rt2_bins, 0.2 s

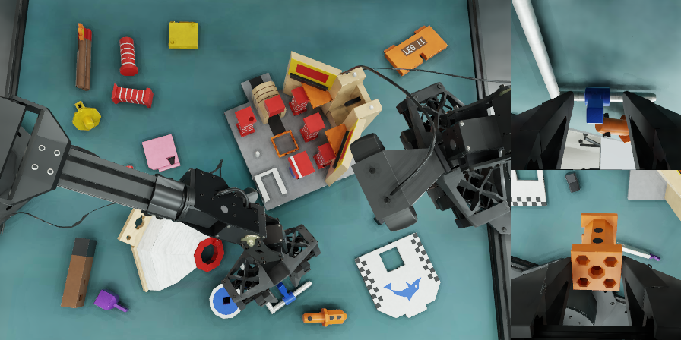R -42 -210 245, 0 -1 -100, 92 40 0, 33. L -193 -52 28, -41 -27 -87, 58 -82 -2, 35. Camera -158 14 784, 21 -3 -98, 0 -100 3

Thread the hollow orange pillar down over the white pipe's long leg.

0 128 129 127 127 127 128 255 128 128 128 128 128 128 135
